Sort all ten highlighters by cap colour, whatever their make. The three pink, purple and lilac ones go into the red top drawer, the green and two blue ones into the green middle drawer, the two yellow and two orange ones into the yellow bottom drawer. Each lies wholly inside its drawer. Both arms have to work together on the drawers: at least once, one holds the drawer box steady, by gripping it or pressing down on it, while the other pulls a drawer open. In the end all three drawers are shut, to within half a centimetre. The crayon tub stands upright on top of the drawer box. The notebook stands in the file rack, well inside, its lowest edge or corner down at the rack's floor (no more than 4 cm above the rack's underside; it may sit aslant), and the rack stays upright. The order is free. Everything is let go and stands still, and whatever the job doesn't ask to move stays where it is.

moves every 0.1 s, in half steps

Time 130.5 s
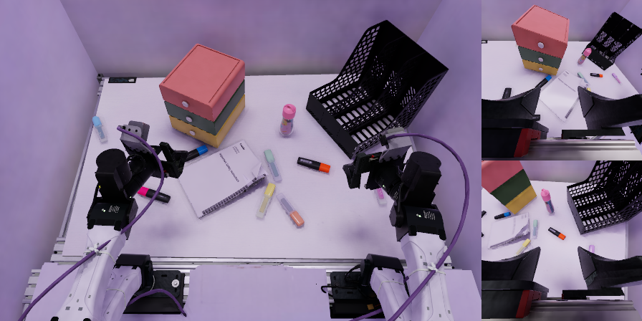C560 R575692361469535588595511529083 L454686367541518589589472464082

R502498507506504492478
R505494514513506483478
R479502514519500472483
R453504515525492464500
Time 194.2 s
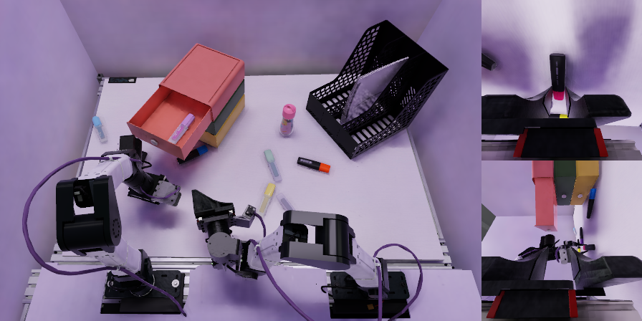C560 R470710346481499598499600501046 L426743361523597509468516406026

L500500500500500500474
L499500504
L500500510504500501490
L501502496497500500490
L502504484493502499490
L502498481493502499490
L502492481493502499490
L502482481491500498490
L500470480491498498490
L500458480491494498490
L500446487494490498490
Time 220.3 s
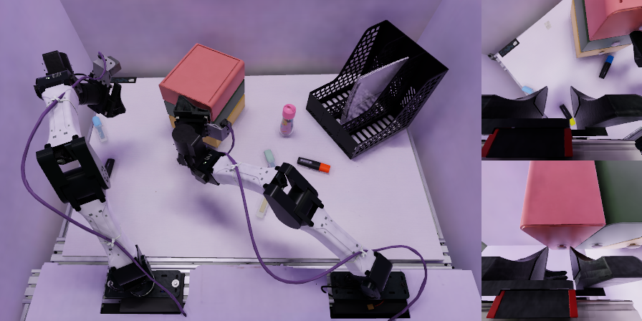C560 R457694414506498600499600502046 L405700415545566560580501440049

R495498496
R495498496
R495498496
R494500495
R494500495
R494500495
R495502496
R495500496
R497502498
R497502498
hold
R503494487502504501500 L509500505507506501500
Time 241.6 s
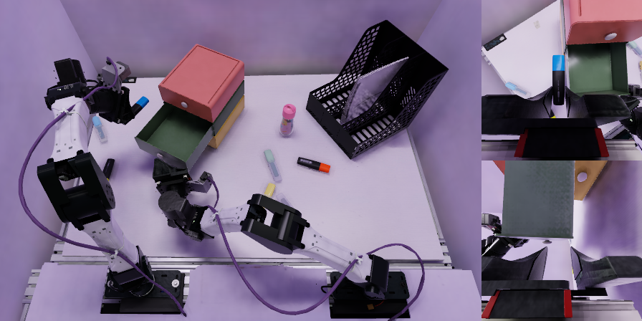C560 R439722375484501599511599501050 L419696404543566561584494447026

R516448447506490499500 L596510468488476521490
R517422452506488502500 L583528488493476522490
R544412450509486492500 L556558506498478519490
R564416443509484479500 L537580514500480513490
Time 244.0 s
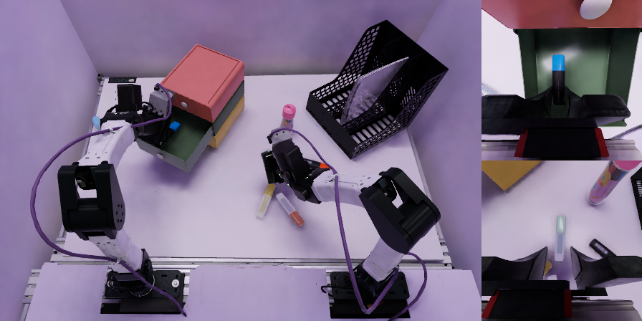C560 R524732381471559575593498537050 L438717398531576557588500452026

R498486519508506509500
R497484518508506509500
R495484519508506509500
R495484519508506509500
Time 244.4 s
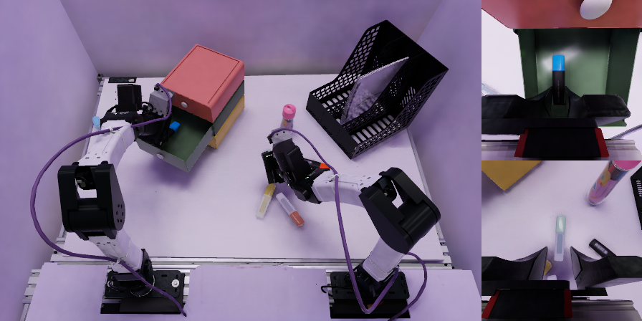C560 R524732382471559576593499537050 L438717398531576557588500452026

R497484518508506509500
R497488513507506508500
R498492509504504505500
hold
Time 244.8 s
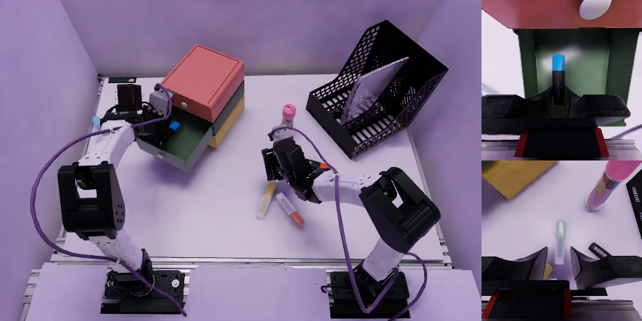C560 R523730383470555578593501536050 L438717398531576557588500452026

hold
hold
hold
hold
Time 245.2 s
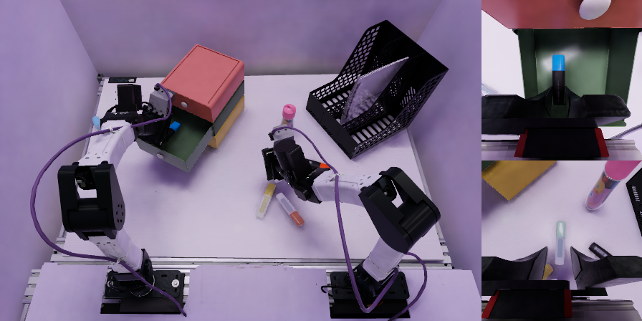C560 R523730384470555578594501535050 L438717398531576557588500452026

hold
R501504508503506502500 L500498500500500500525
R500508520508512506500 L500498500500500500525
R497520523508512506500 L500498500500500500523
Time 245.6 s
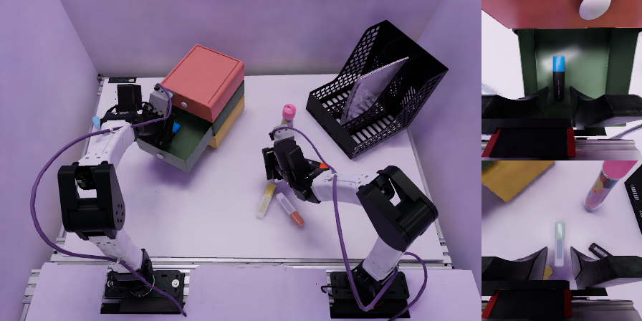C560 R523731385472554579595502532050 L438717398531576557588500452048

R497528520506510505500
R495528514503504502500 L500492490494500501500
R493524509 L500486480490502500500
R495518504500498500500 L486462482489494501500
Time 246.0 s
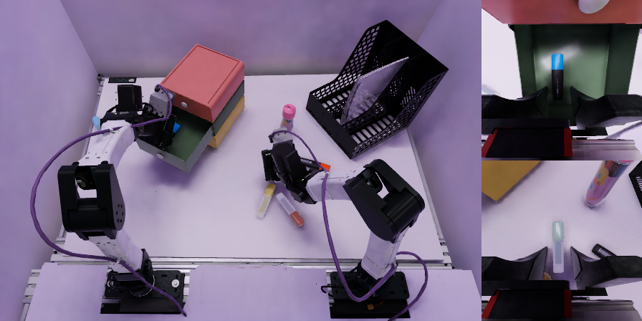C560 R523737386474554580596502530050 L438717396532578554588498452049

R497518498497496498500 L473436492490484503500
R498512496 L456412511498478503500
R498506496 L438408521500472503500
R498504496 L413426524498464503500
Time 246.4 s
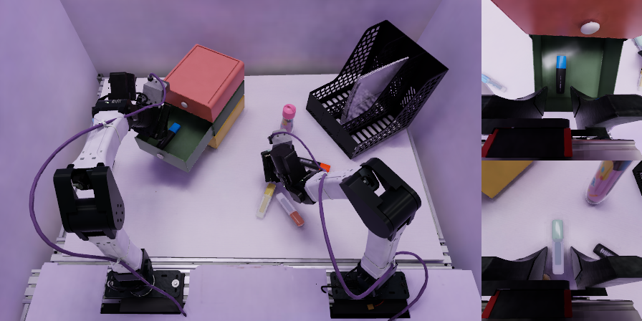C560 R523739386475555580596501530050 L435707398529577556590497457049

R497502498 L400444524493458502500
R497502498 L372468548496444499500
R497502498 L348490569500432497500
R495502496 L327524574500420497500
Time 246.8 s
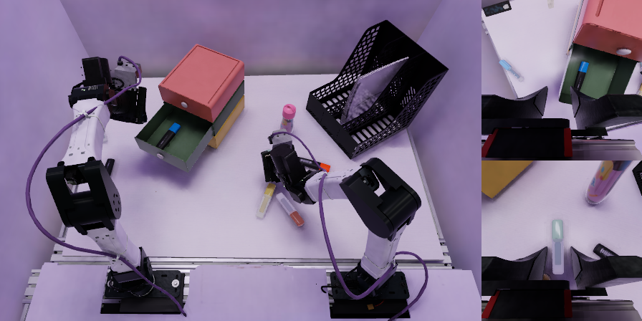C560 R523739386475555580596501530050 L418700405516576563598496480049

R495502496 L317542571498412499500
R497502498 L321552569504408505500
R497502498 L323554568510408510500
L334560564515414514500
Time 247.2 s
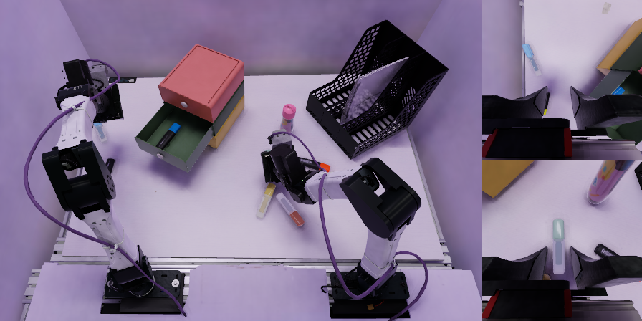C560 R523739386474555579595502530050 L396711412492578562598495519049

L343566563516418515500
L362568558516432515500
L380568551513442513500
L403556544511456511500
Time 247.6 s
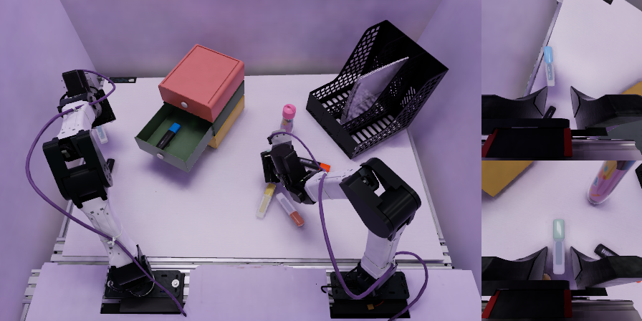C560 R523739386474555579595501531050 L381725417474577558589497545049

L419542539511466511500
L442528529507480511500
L461522518502490507500
L467510513502494507500
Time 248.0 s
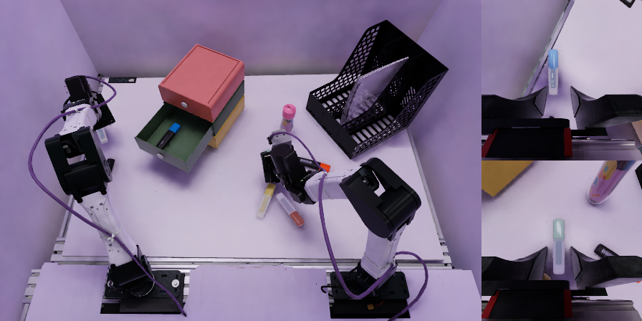C560 R523739386474555579595501531050 L377732419470577556587498550049

L469502511502494507500
L467496513502494507500
L467496510502494507500
L469498511502494507500
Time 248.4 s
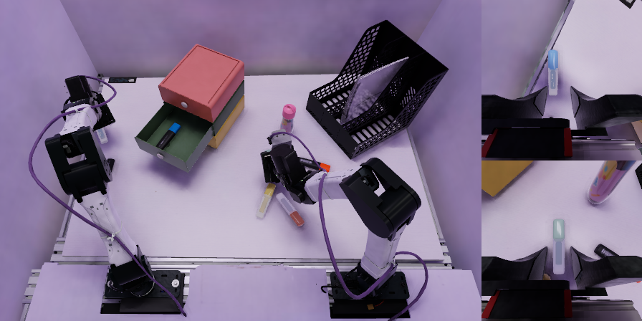C560 R523739386474555579595501531050 L377732420470577556587498550049

L468498508502494507500
L471500508502494507500
L479498504501494506500
L488496503501496506500
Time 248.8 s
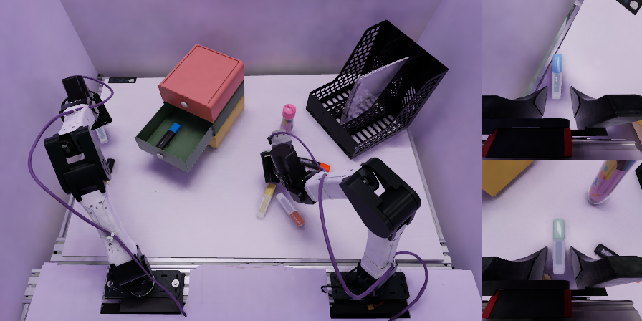C560 R523739386474555579595501531050 L374732420467576556585499552049

L496496502
hold
hold
hold
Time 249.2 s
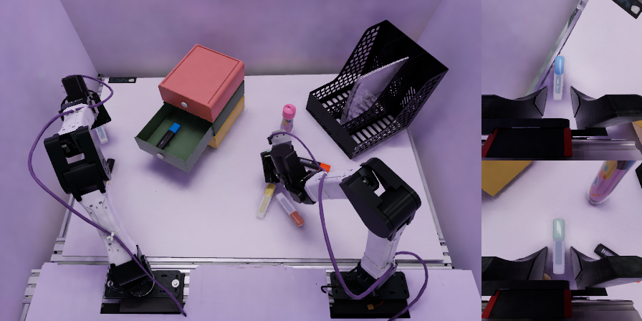C560 R523739386474556579595501531050 L373732421465575556585500553049

L506500499
L506502499
L506502499
L506502499
L504502498
L504500498
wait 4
R500498500500500500460 L500506510503508500500
R500498500500500500460 L498512522506514502500
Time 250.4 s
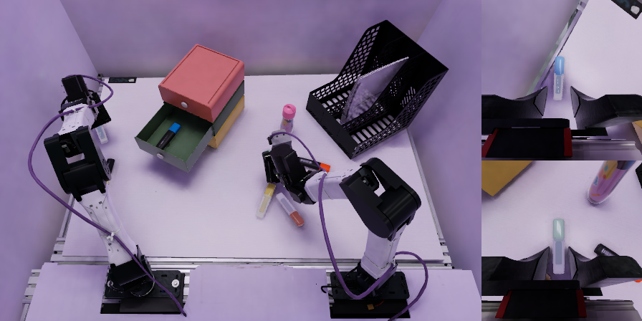C560 R523739386474556579595501531032 L373732421465574557585500552049

R500500500500500500460 L498526522506516502500
R500500500500500500477 L498542519504516501500
R500500500500500500477 L497554510500512497500
R500500500500500500477 L497560500496510495500
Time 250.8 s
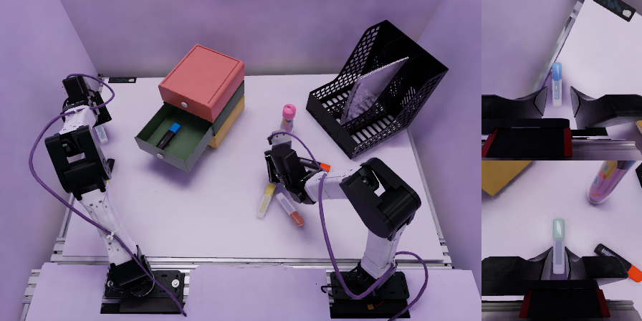C560 R523739386474556579595501531024 L372733424467572561588501547049

R510496490498504496490 L496556489492502494500
R520490480493508492490 L495550481491496493500
R516464472496504489490 L493540479492496494500
R513438464497502488490 L493536482492496494500
